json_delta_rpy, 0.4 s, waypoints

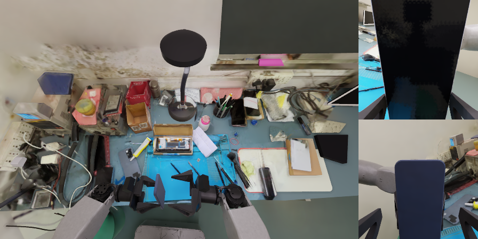R 442 -30 207, 3 100 9, 94 0 -35, 89. L 424 27 155, 3 -100 7, -94 0 35, 70. Base. Head 0 63. Camera 456 -52 760, 43 3 -90, 6 -100 0

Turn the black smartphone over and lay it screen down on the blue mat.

{"right": {"position": {"x": -4.4, "y": 39.8, "z": -6.3}, "rotation": {"roll": -1.6, "pitch": -0.1, "yaw": 1.0}}, "left": {"position": {"x": 0.0, "y": 0.2, "z": -0.4}, "grip": 0.65}}
